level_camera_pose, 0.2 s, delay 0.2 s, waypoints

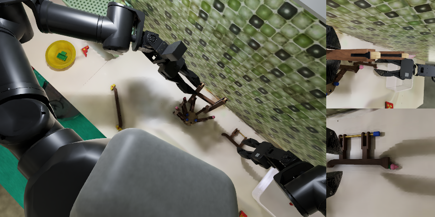R 349 784 -45, -19 96 19, -70 0 -72, 27. L 126 632 168, 71 50 -49, -57 0 -82, 16. Camera 851, 0 99 15, 100 0 0
R587696239481596519430500428027 L532658292571550451443500418016

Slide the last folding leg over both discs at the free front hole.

R588698239481597518430500428028 L531658292571550452444500417000
